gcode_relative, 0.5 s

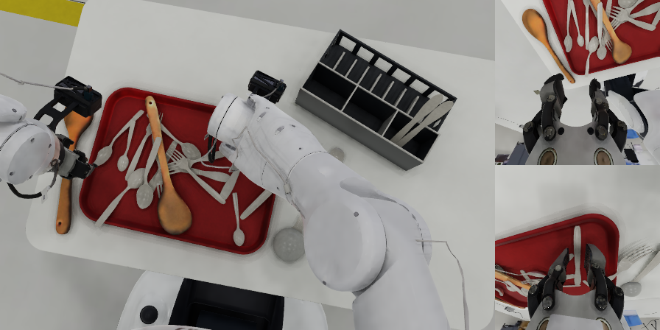R 445 25 25, 16 -4 -99, -25 -97 0, 29. L 301 313 195, 8 -2 -100, -28 -96 0, 45. Camera 227 -11 998, 16 4 -99, 22 -98 0

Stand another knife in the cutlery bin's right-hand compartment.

T1 G91 G1 X-0.7 Y0.0 Z-8.2 A0.0 B-0.2 C0.1 S0.0
T2 G91 G1 X0.0 Y0.0 Z0.0 A0.0 B0.0 C0.0 S45.5
